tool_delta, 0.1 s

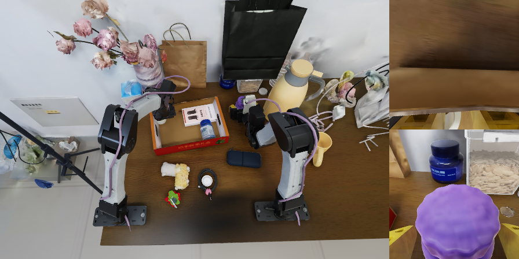R 205 860 611, -15 31 94, 99 0 16, 80. L -164 896 581, -7 96 29, 97 0 25, 23. Camera 919, -2 87 49, 100 2 0

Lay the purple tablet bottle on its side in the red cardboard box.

R500500500500500500494 L493494507501497500501
